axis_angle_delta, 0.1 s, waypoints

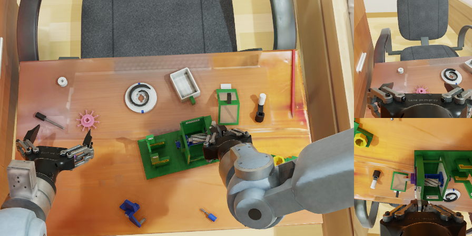R 392 -95 130, 61 12 -78, -20 98 0, 7. L 408 210 131, 79 -13 -60, -15 -99 2, 104. Camera 102 -2 1099, 31 -2 -95, -5 -100 0

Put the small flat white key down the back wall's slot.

right position: 0.0 0.0 -0.4; rotation: 0.97 -0.04 0.24 0.1; gripper: 0.0
